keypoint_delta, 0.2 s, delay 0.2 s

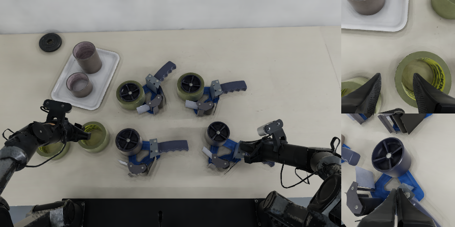R 226 768 202, -59 73 35, 79 43 45, 2. L -323 760 261, 8 90 42, 98 1 -22, 45. Camera 850, -1 93 38, 100 1 0

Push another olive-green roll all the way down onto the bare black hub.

R500506497500504493508507496 L499501489498500502507500502
